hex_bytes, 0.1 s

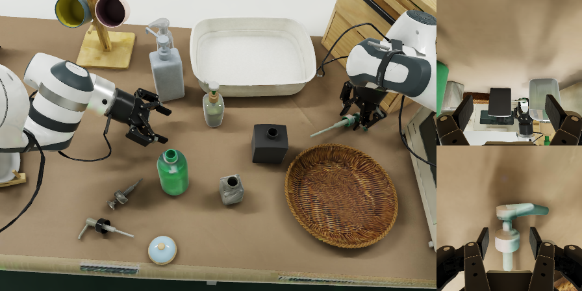R 406 832 594, -10 99 -6, 48 -1 -88, 55. L -100 794 531, 81 58 -4, 4 3 100, 87. Camera 851, 3 86 52, 100 -4 0

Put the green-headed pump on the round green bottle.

8008008008008008006C08137517D48BB7F588C00F
